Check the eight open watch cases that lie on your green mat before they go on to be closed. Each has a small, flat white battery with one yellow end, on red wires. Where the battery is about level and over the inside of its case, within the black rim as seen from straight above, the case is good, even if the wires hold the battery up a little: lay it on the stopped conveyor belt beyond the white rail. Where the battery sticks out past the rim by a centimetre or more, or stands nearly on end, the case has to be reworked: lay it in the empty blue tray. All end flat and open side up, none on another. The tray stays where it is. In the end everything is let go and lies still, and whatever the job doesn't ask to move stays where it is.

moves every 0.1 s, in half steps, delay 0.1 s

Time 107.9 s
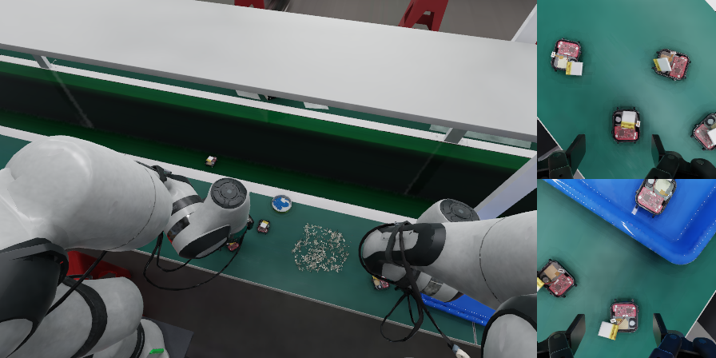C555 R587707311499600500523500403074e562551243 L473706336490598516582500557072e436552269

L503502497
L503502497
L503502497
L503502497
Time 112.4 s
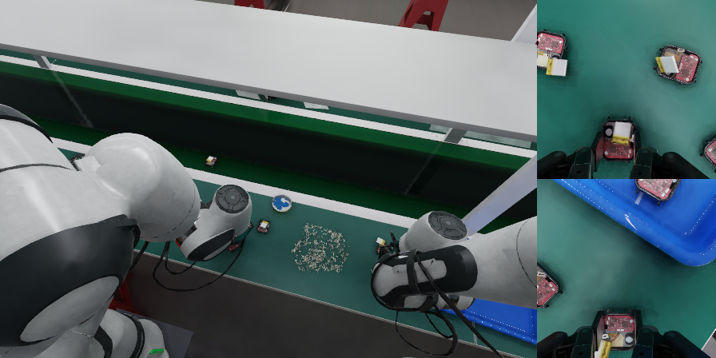C555 R586717310499600500523500403036e579555251 L473716339489598515581500559035e447556278

hold
hold
hold
R500480502 L498480500
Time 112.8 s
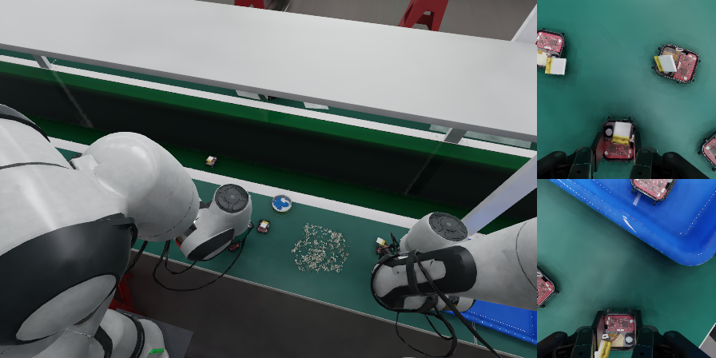C555 R586717310499600500523500403036e576554250 L473715339490598515581500559035e445555277

R500460502 L498458500
R520438497500496498490 L504440516498506500490
R540426488497494495490 L515430525498510499490e420474485
R563430482496488493490 L520438546498524500490e435484504
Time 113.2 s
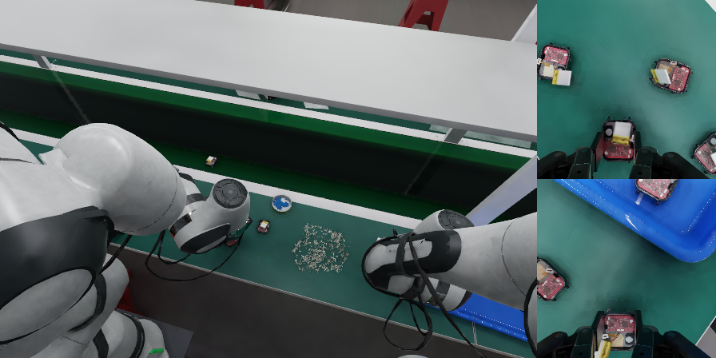C555 R587712310496600501523502403036e569552247 L472710341489598516581499559035e439553277

R576438481496484493490 L525444574500536502490e448492524
R580458482497482497490 L531450604505550505490
R580474482496480501490 L536458623509556504490
R580488484497478505490 L540470626508556500490e390524634
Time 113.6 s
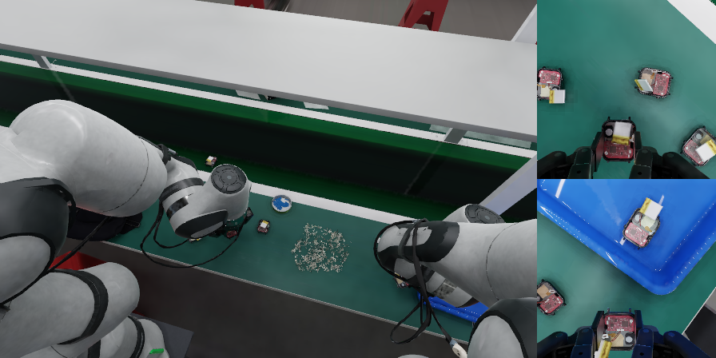C555 R602703306502600501533501405036e559551241 L473704350489597520593503538035e427553285

R583496487495476505490 L543478627507554494490
R586498490495474505490 L541488622505554495490
R588500496495472505490 L542492617505556497490
R587506500496472507490 L541488622510558499490
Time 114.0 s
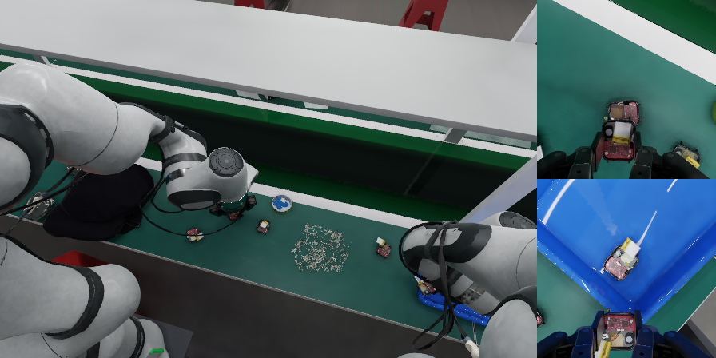C555 R614702302504600501542499409036e561551240 L475705362497598521599500516035e416556299

R585510503494472510490 L543484627515558500490
R587516502495474512490 L540482632516558500490
R590518504495474512490 L539484637518558499490e449556577
R592524503497474511490 L540486640518558497490e448564579
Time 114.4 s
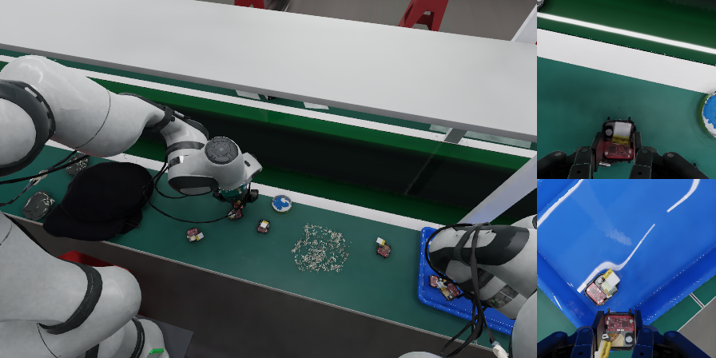C555 R628701299505600501555498417036e569551240 L478707375504597523599499484035e407565313

R593530501497476511490 L539490643518556497490
R591542500497478511490 L539496645516552496490
R591554500495482512490 L536500648516548496490
R573568502495488512490 L537500645516536496490
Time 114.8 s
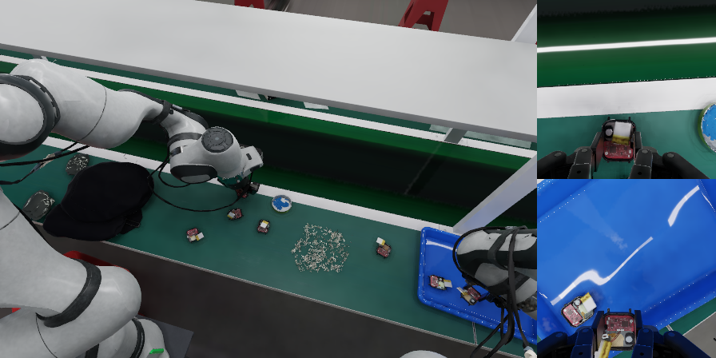C555 R639702297504600501563498422036e578552241 L481711386512597523592498462035e402573322

R555576506497492511490 L536494640516524496490
R537574509498496509490 L534486625516514498490
R526566512498498507490 L530476616516508500490
R518554512 L526468609517506502490e503534526
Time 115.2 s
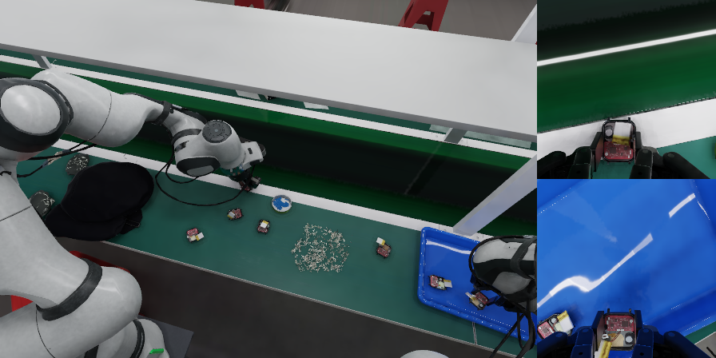C555 R645709297502600501566499425036e589555242 L483716394516596521589495455035e399582329

R500500500500500500490 L500500500500500500490
R500500500
L498496490
R499502494 L498496490
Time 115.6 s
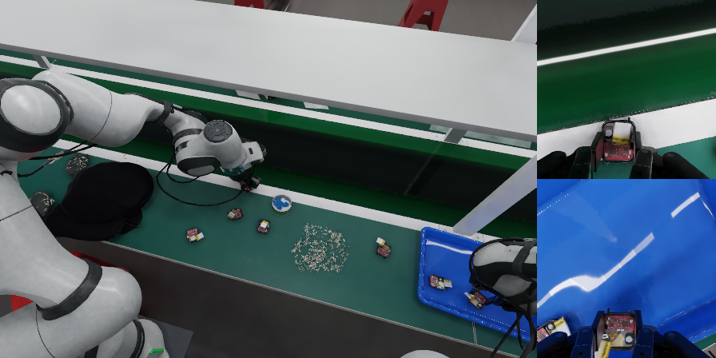C555 R645709298502600501566500425036e591556242 L483716394515597521589496455035e398582329

R498506492 L498496490
R498508492 L498496490e500492494
R499508494 L498496490e500492494
R499508494 L498496490
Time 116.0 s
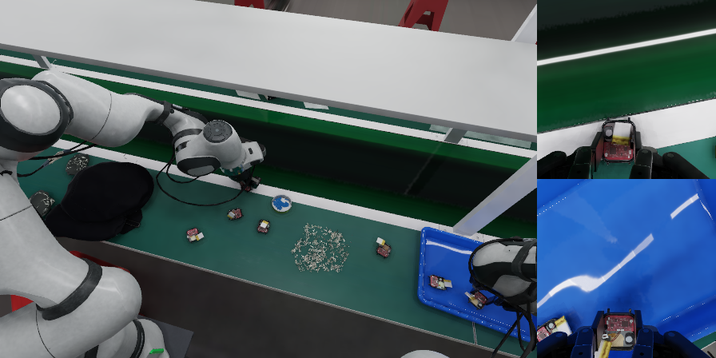C555 R645709297502600501566499425036e591555242 L483716394515597521589496455035e398582329

R501508496 L498496490
R501506496 L498496490
R501506498 L498496490
R500506500 L498496490
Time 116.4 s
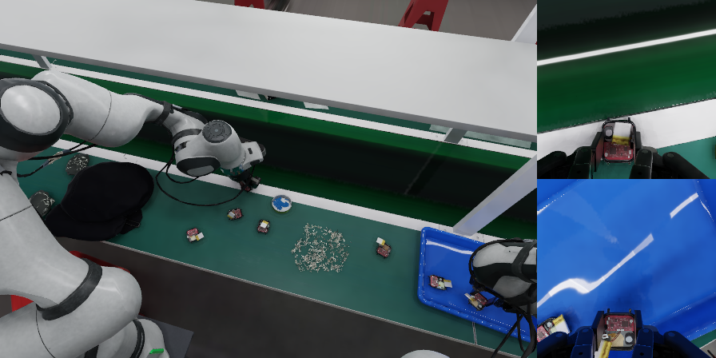C555 R645710297502600501566499425036e591556242 L483716394516596521589496455035e398582329

R500504500 L498496490
R500504502 L498496490
R502514501499500502490 L498482492
R505522503 L499468494
R505530503497500505490 L501458504504502501490
R508536506497502505490 L503448514506504500490
R511538512 L505448530511504501490
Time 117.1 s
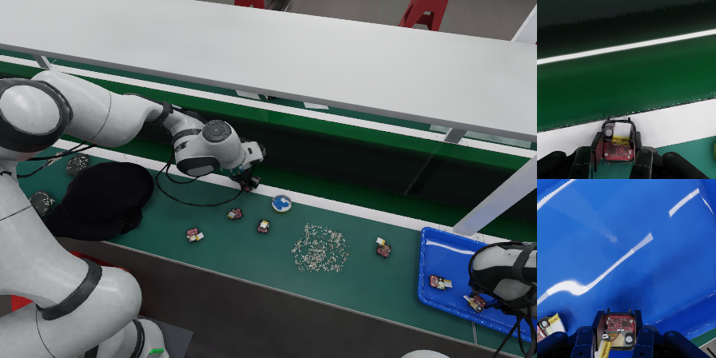C555 R644712295500600499565499424036e593557242 L483716394516597520589495455035e398582329

R515536519499502504490 L508446547515506500490
R514528521 L511448565517506502490
R512520522 L512452579519506501490
R511512520 L516456593519504501490
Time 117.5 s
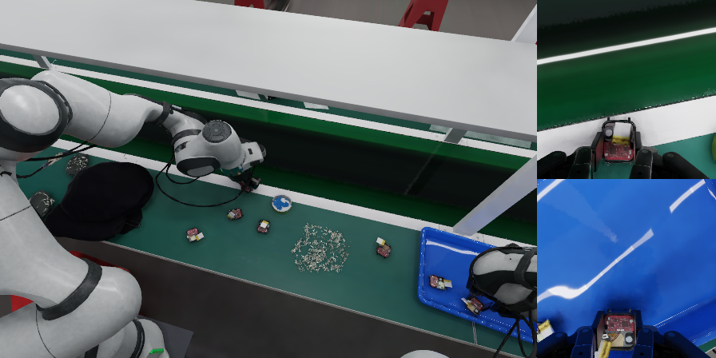C555 R645715295499600499565500424036e597558243 L483716394516597520589495454035e398582329

R510508516 L519458605519504501490
R510506514 L519458600518504499490
R510506514 L518464601516504500490e502522516
R500500500 L500500500500500500490
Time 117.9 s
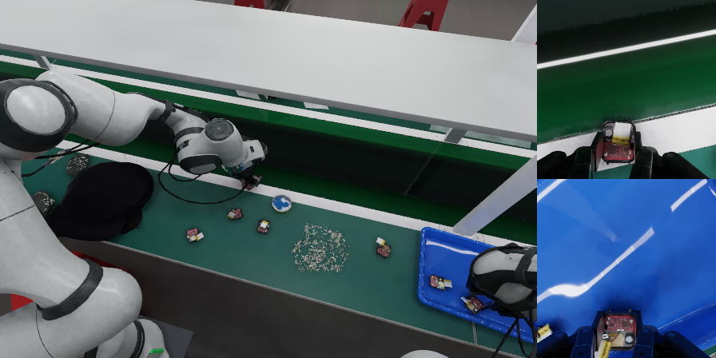C555 R645716296499600499565500424036e598559243 L484716397516596522588496454035e399583330

R500500500
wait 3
R500498502 L498490492
R503498505 L496478483
R505496511501498498490 L493468473
R506496515 L489458466
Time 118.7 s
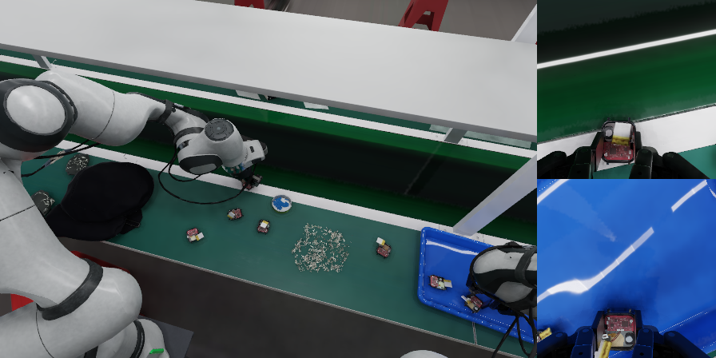C555 R646716297499600499565500424036e598559244 L484716395516597521588495453035e399582330

R503498512 L483446465
R500500500 L500500500500500500490
R500500500 L500500500
L501500510
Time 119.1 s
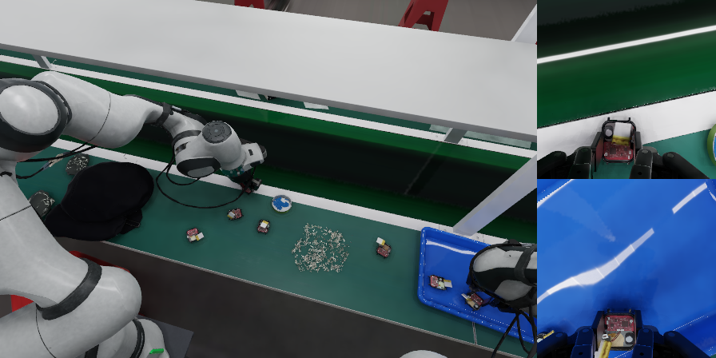C555 R646715298500600499565500424036e598559244 L484716392517597519588494453035e398582329

L501498510
L501498510
R500500500500500500520 L501498510502500501529
R500500500500500500520 L501498510502500501529
R500500500500500500520 L501498510502500501529
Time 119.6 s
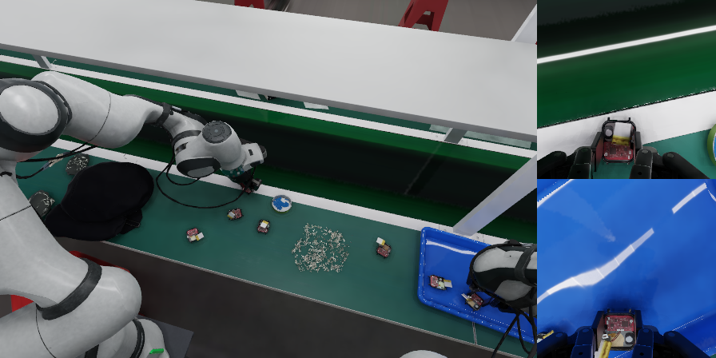C555 R646715298500600499565500424049e598559244 L484717391517597519588493453049e398582330

R500500500500500500513 L502494516502500501522
L493492522504498501509
L490488527
L490488527
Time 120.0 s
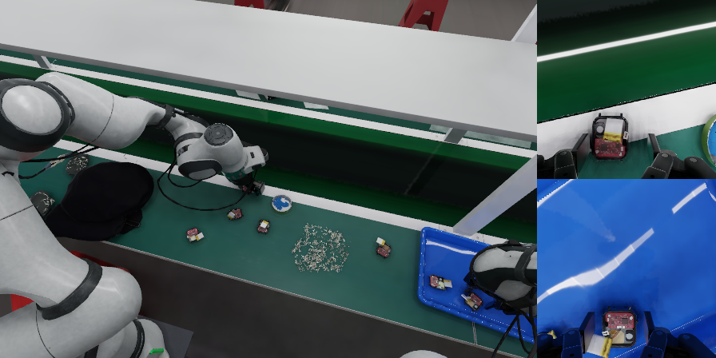C555 R646715298500600499565500424056e598559244 L485718390517597518588493452064e398582330

L490488527
L490488527
L490488527
L490488527
L490488527
L490488527
L490488527
L490488527
L490488527
L490488527
L490488527
L490488527
L490488527
L490488527
L490488527
L490488527
L490488527
L490488527
L487458530504498501509
L486430533504498501509
L483400531504498501513
L486368535508500500505
L480356520513500503500
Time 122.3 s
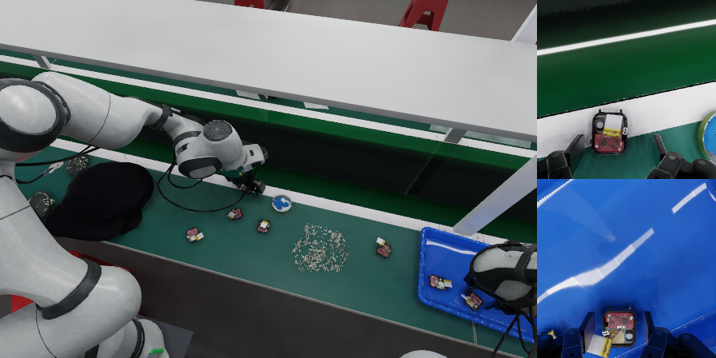C555 R646715298500600499565500424056e598559244 L486714389519597514588490454078e396580327

L472356503514500505500
L463374476515502509500e493404392
L459392459513502511500
L462422471513502511500
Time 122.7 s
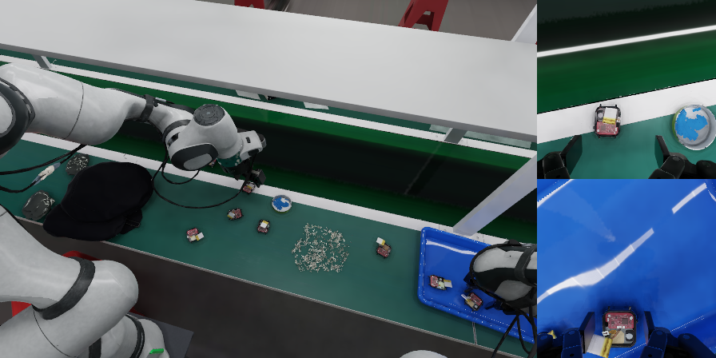C555 R646715298500600499565500424056e598559244 L485699385521597515588488455078e392574319

L466446490511502512500
L474462511511502510500
L485466522510502508500
L490466525510502506500
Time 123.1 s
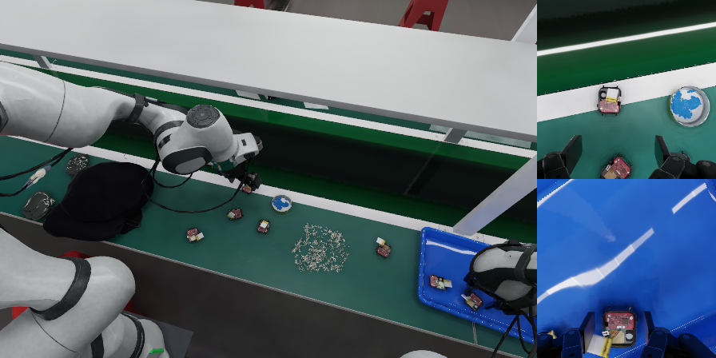C555 R646715298500600499565500424056e598559244 L482696380518597516589491454078e391569313

L490464527512502505500
L489468528510502506500
L489474523509500504500
L494484516507500502500
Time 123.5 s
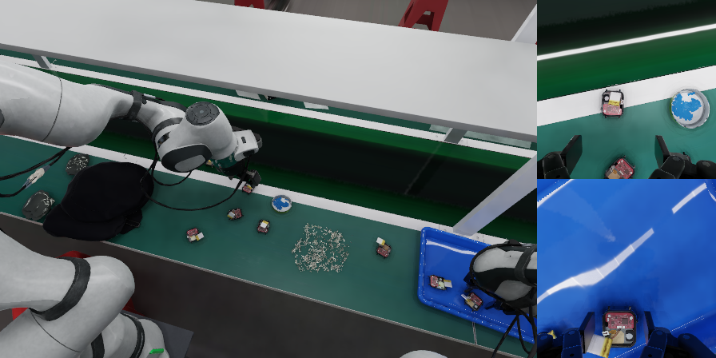C555 R646715298500600499565500424056e598559244 L481692383517597519588494453078e392567310

L498492509
hold
L504502499
L505504497
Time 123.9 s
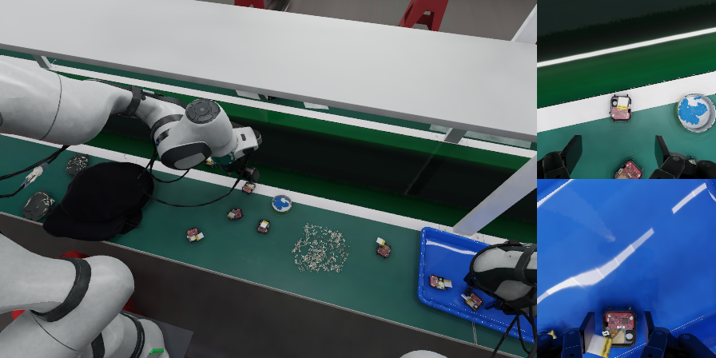C555 R646715298500600499565500424056e598559244 L480691384516596521588496453078e393565309

L505504497
L505506495
L503506495
L503506495
L503506497
L503504497
L503504497
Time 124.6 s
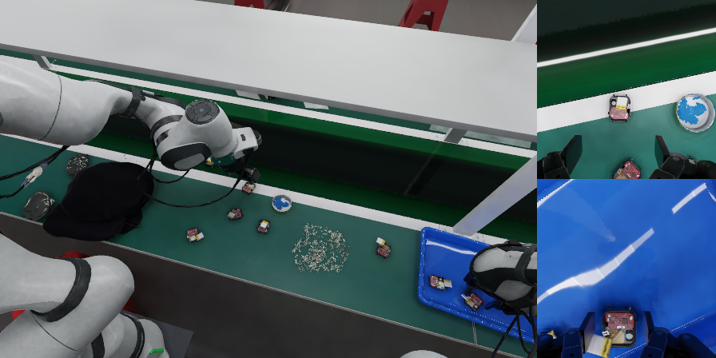C555 R646715298500600499565500424056e598559244 L480692384516596521588495453078e393565309

L504502499
L504502499
hold
hold
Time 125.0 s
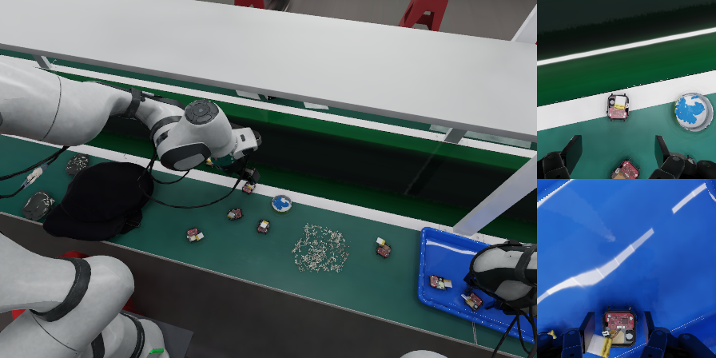C555 R646715298500600499565500424056e598559244 L481692384517596520588494453078e393566309

hold
hold
L499498504
R498480500 L502506508
R496460501 L503512512503500503500
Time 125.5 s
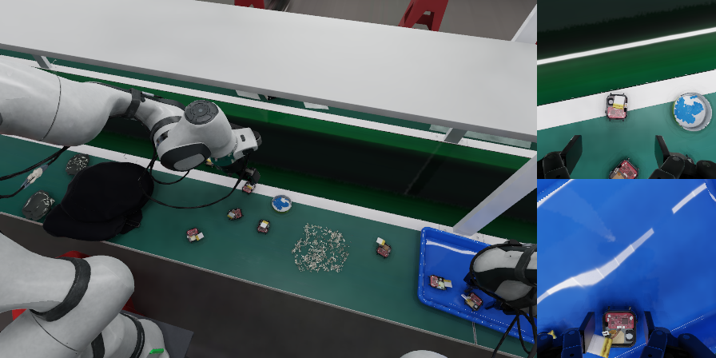C555 R646715298500600500565500424056e597558244 L481692383517596520588494454078e393566310

R478442512 L506520517
R461428516 L511522520505502503500
R440430524498494500505 L516522521507500502500
R424440526496492499505 L516522523509500502500
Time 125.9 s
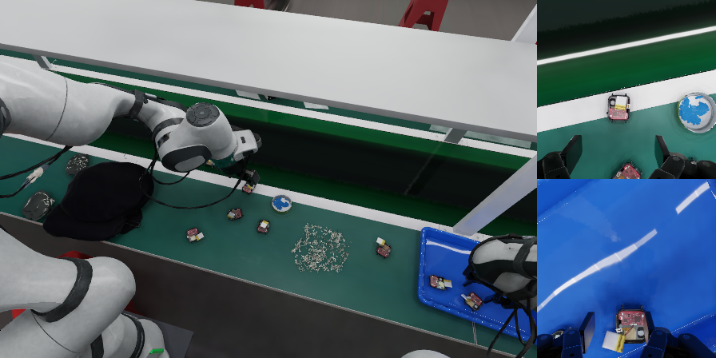C555 R643710303499600501565502424056e594557243 L481696385517596520588495453078e394567312

R413458522496490499509 L516522523509500502495
R406472522496490499500 L515522525509500502495
R405482522498490499508 L515520527508498500495
R405486524498492499500 L515520527508498500500
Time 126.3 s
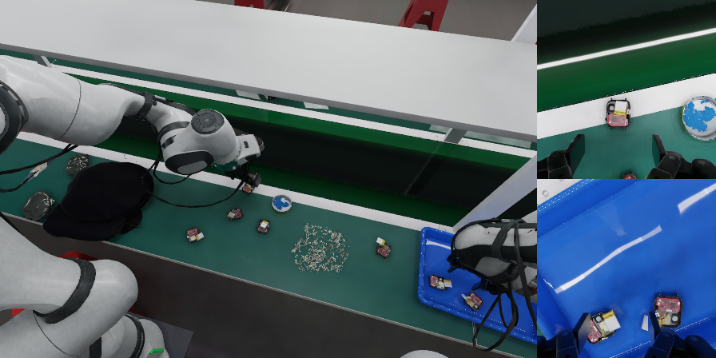C555 R632707310499600500570501429065e587555245 L482700386516596523588497452073e397569315

R408488528498492499508 L516520529508498500500
R410488529500492498505 L518520529508500500500
R413488531500492498505 L518518529508500500500
R415488530499492496500 L518518530508500500500
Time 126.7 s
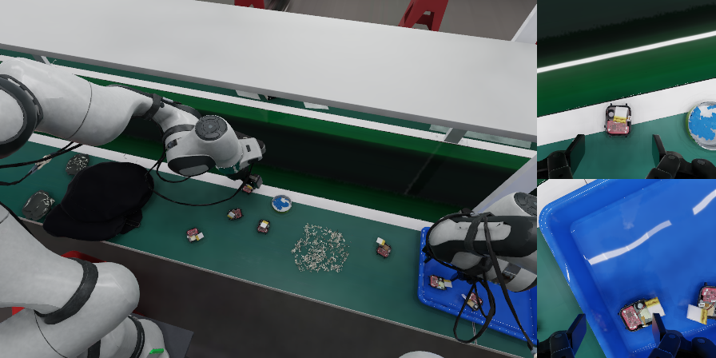C555 R618707317498600500575501433073e584555247 L483704388516596525588498452073e398571319

R417490531499492496500 L516516531508498500500
R417492531499490496500 L517516533508498500500
R419494531499490496500 L513508528506498500500
R423496530499490496500 L512500524
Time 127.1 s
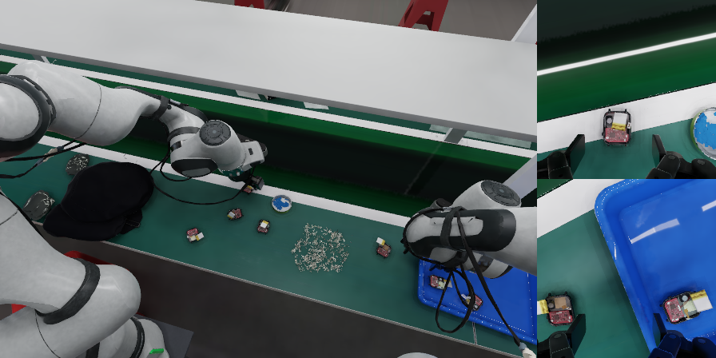C555 R604707324498600500578501438073e581554249 L484708390516595526588499452073e400573322

R445498520499492496500 L510494522
R454500520500494498500 L505490521506500500500
R460500521500494498500 L504490522507500502500
R460502523 L504490517
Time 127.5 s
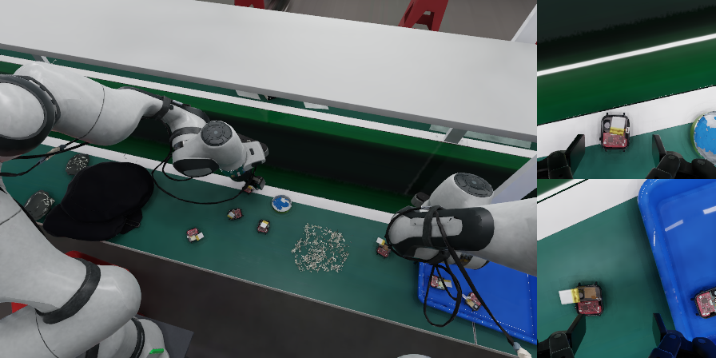C555 R597707327500600499580500440073e580555251 L485707391516595527588499452073e400574323

R461502524500496500500 L502494510
R465502523 L501496504
R470502520500496502500 L496500501
R473502517 L494500500
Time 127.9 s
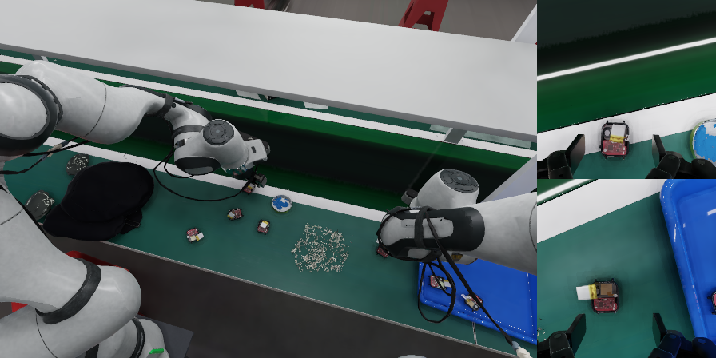C555 R592707329500600499581500442073e579555252 L486707392516595528588500452073e401574323

R477502516 L494500500
R477502516 L496498501
R477502516500498500500 L496498501
R479502516
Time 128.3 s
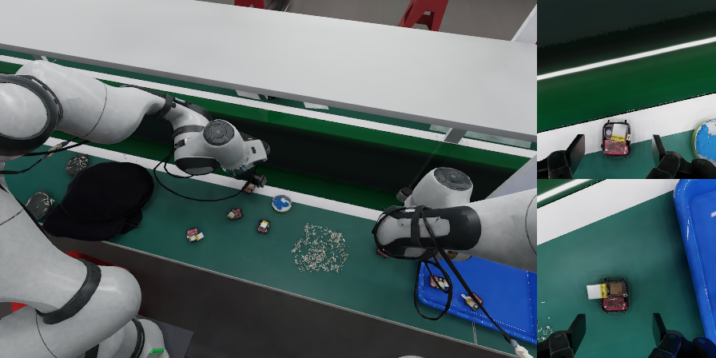C555 R590707331500600500582500442073e580555252 L486707392515595528588500452073e401574323

R485500512
R490500509
R493500506
R495500505
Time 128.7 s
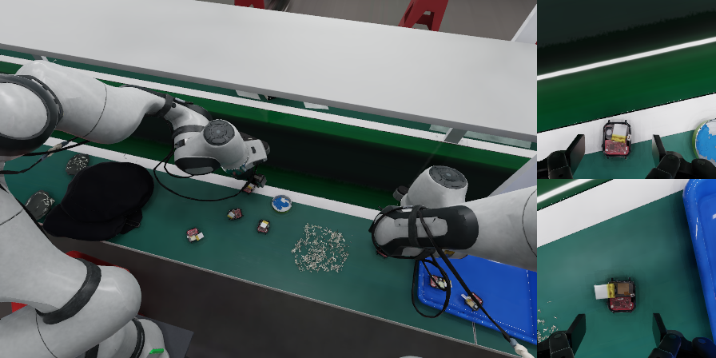C555 R589707332500600500582500443073e580555253 L486707392515595528588500452073e401574323

R495500503
R495500503
hold
hold
hold
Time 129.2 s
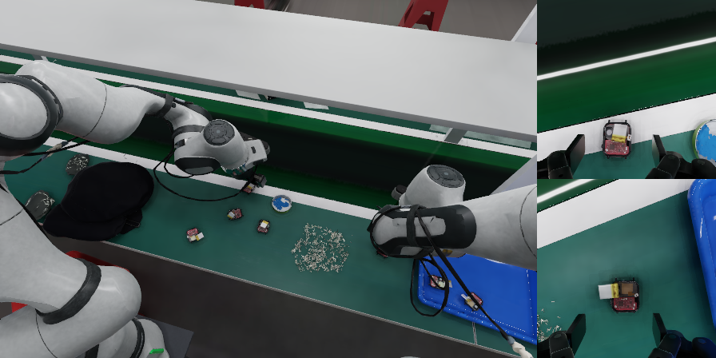C555 R588707332500600500582500443073e580555253 L485707392515595529588500452073e401574323

hold
hold
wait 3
R503518495 L497506497
R504534493 L493512496
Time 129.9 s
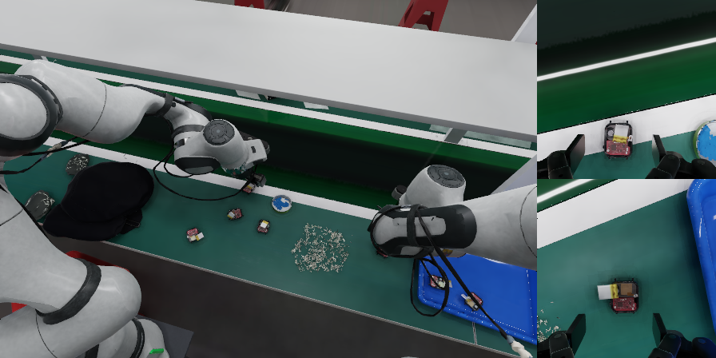C555 R588707332500600500582500443073e581556254 L485707393515595529588501452073e401574323

R503532495 L493512496
R500540500 L493522496
R498538509 L497528495
R499534511 L503530495
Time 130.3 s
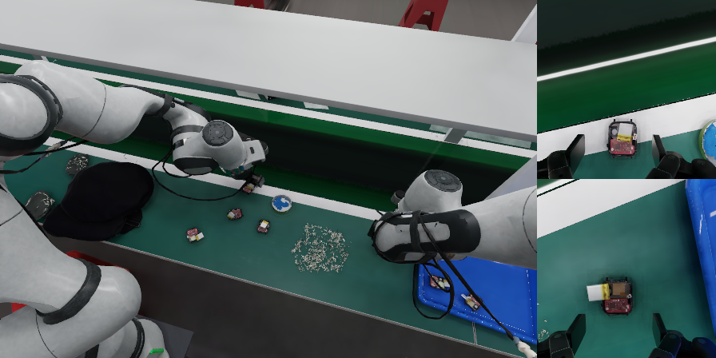C555 R589713330500600497582498443073e584558256 L483708393513595530588502453073e401574323

R497528511 L509534494
R497522511 L515534494497500495500
R499516511 L517534496496500493500
R499512511 L520534497496500493500
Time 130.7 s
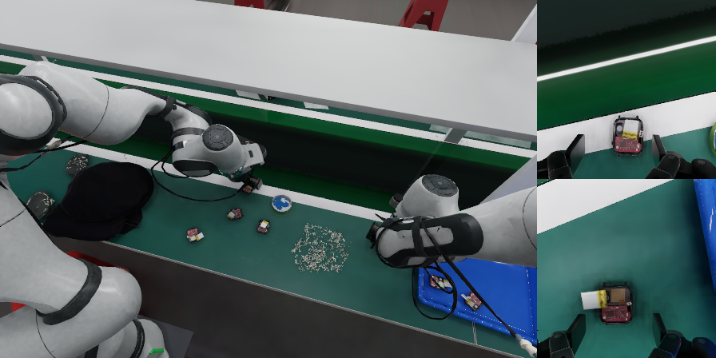C555 R589717330500600497582499443073e587560259 L482711392512595530588504453073e401575324

R498506509 L520534499496500491500
R496502509 L521534503496500491500
R496500509 L522532505498500490500
R496500509 L524526504498502490500
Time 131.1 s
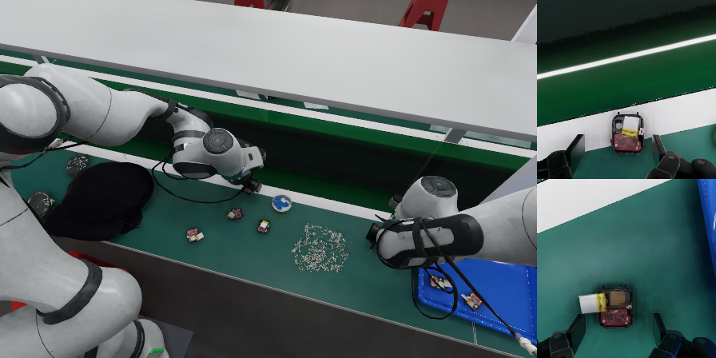C555 R589717331500600497582499443073e588561260 L481714392512595530588504453073e401576325

R498500509 L523520502498502492500
R497500505 L523516502498502492500
L521514503498500492500
L521514503498500492500
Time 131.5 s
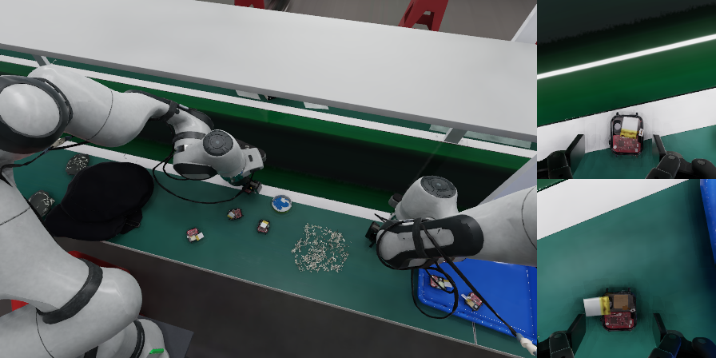C555 R589717332500600499582500443073e588561260 L482714392512595530588503453073e401578327

R499500496 L519514503496500493500
R499500496 L513512503
R501500496 L509508502
R499500494
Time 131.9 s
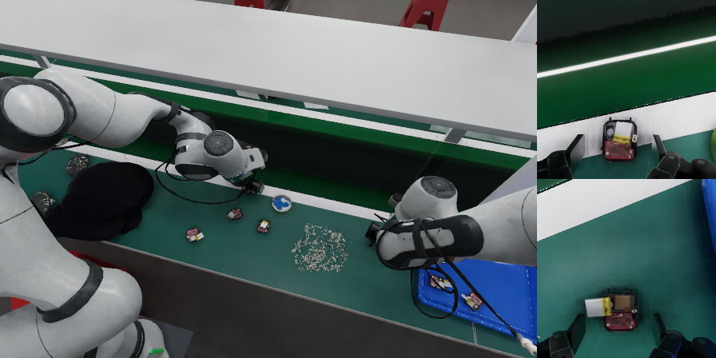C555 R589717332500600500582500443073e588561260 L484716392515595528589500454073e401580328

R499500494
R499500496 L498494500
L496494499
L496494499
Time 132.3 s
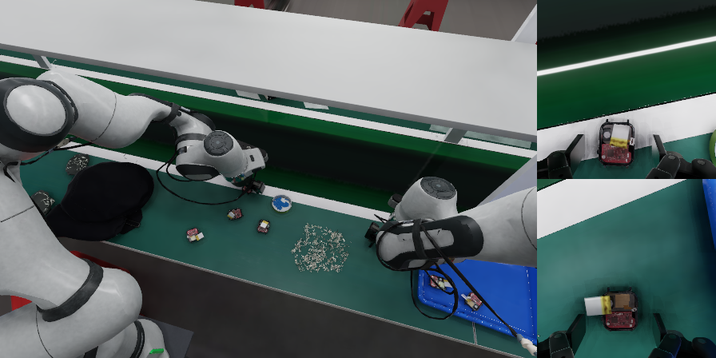C555 R589718332499600499582500443073e588561260 L485717392516595528588499453073e400581329

L496494499
L496494499
L496494499
L496494499
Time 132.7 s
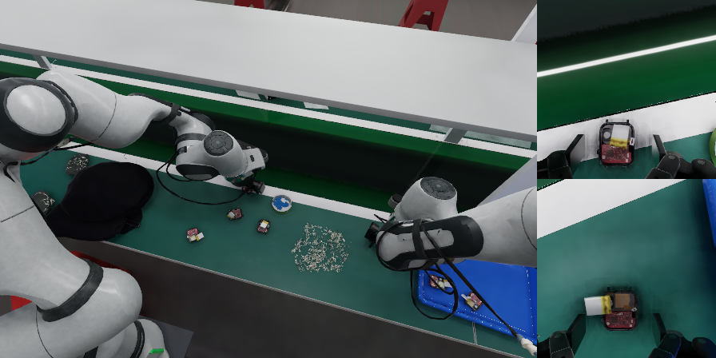C555 R589718332499600499582500443073e588561260 L485717392516595528588499453073e400581329

L496494499
R502498500500498500460 L496494499500500502460
R502498500500498500460 L495496497500500502460
R502498500500498500460 L497496497500500502460
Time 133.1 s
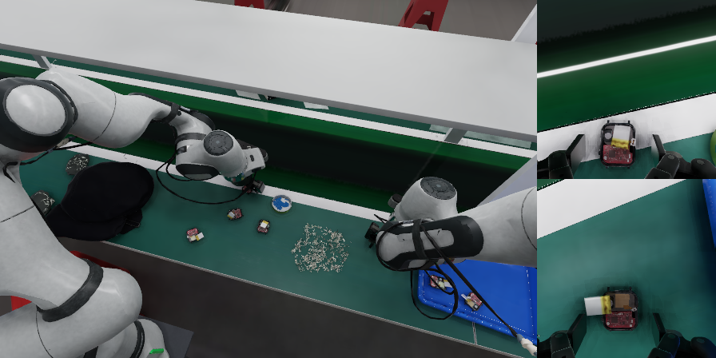C555 R589718332499600499582500443055e588561260 L484716393516595528588500453055e401580329

R502498500500498500460 L499498494500500500460
R502498500500498500461 L498500492500500500461
R502498500500498500464 L498502492498500500464
R502498500500498500464 L499502496500498500464
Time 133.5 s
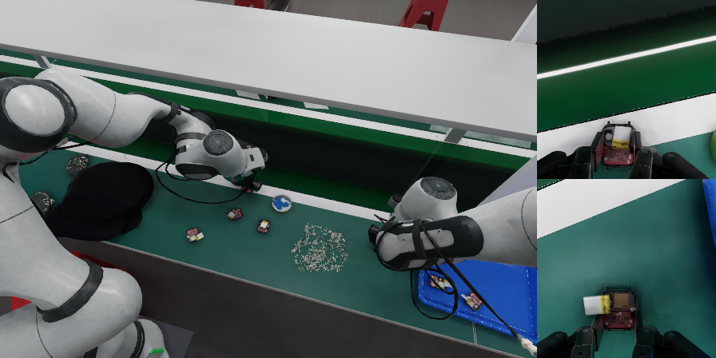C555 R589718332499600499582500443036e588561260 L484716393515595529588500452035e401580328

R502498500500498500464 L500500498500498500464
hold
hold
hold
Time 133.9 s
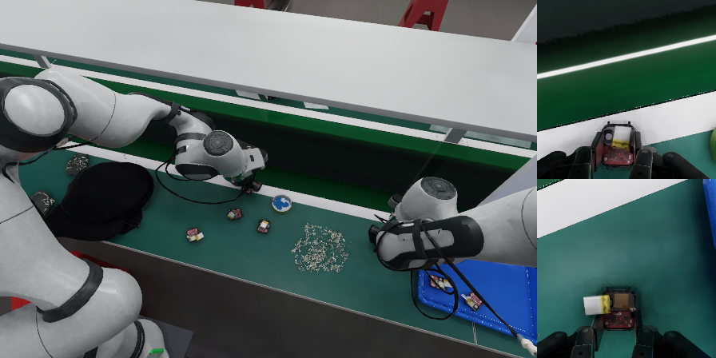C555 R589718332499600499582500443036e589561260 L484716392515595528588500452035e401580328

hold
R500476500 L500484500
R500456498 L500468500
R518434491 L495452505
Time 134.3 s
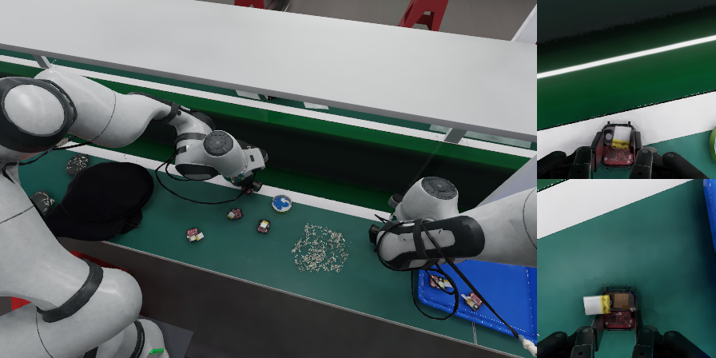C555 R589716333499600501583501444036e587560259 L485715392516595529588500453035e401579327

R536422478498500499490 L486442512
R559428466497494497490 L472446521
R573440456497490495490 L462456530
R581460453495486497490 L458474538500504502490
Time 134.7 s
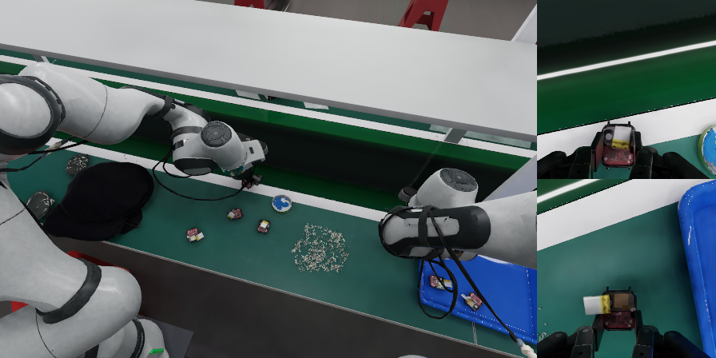C555 R597707331499600501585501448036e583556252 L483707395516594530589500454035e399575324

R581474454496484499490 L457488542
R580484459496484501490 L460500545
R577490464499482502490 L465506550500506498490
R578492466499482502490 L471510555501506496490
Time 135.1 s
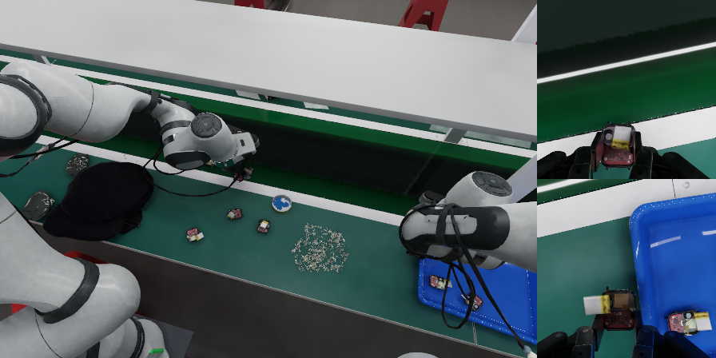C555 R611704324501600500590499457036e581554248 L476705400514594531588502453035e397574322

R581494469499482502490 L474516558501506496490
R582492473499482502490 L477524562500506494490e457554534
R585492476499480502490 L481530563500506492490e454562539
R588492480499480502490 L483536564500506492490
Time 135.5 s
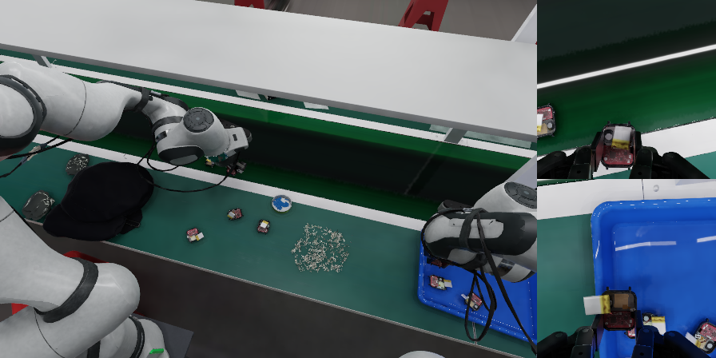C555 R623704318502600500594499467036e583554246 L470705406514594532588503453035e394576322

R590494481499480504490 L484544566498506492490
R590502481497480505490 L490550565499506494490
R591510483497480505490 L495556561499506494490
R583524487498482507490 L503554553499504496490
